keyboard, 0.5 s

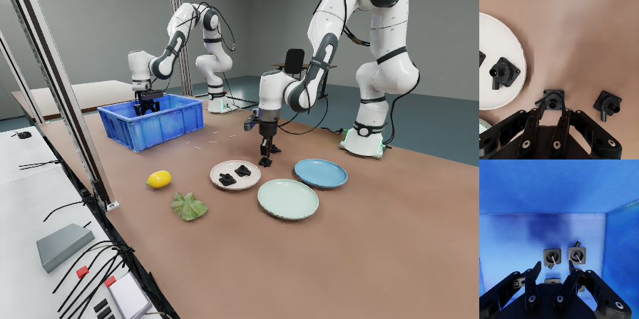R -517 386 1148, -1 100 -2, -60 -3 -80, 67. L 118 448 813, 0 100 0, 34 0 94, 40. Camera 479, 0 49 87, 100 0 0

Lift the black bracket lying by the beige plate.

R> d10 r60 s7 x6 L> d1 x40
